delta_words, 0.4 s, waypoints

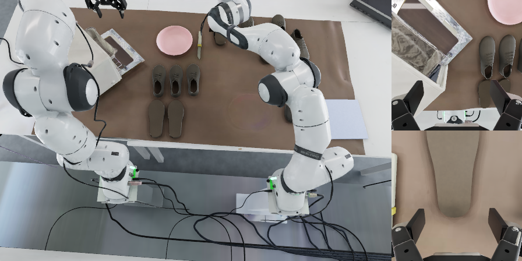R 139 1014 909, 1 99 14, 99 -3 11, 82. L -343 753 758, 3 100 -8, 100 -3 -7, 88. Camera 1085, 0 94 33, 100 0 0

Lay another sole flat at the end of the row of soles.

R left 3 down 58 away 3 tipnear 1 ccw 1 tipleft 2 open 1 L open 1
